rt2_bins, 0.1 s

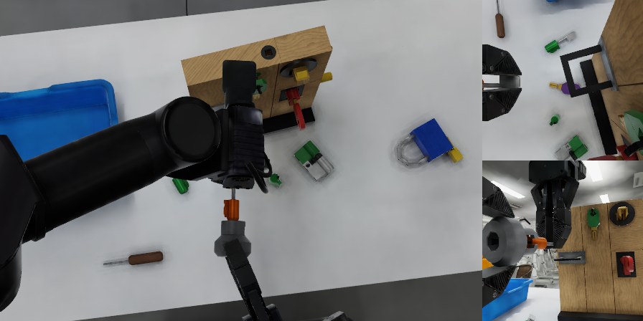R 309 46 200, 95 29 5, 3 6 -100, 60. L 424 33 203, 2 7 -100, -13 -99 -7, 16. Camera 233 38 1178, 22 -2 -98, -11 -99 0

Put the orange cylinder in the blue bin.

0 128 128 128 128 128 128 210 130 128 128 128 128 128 255
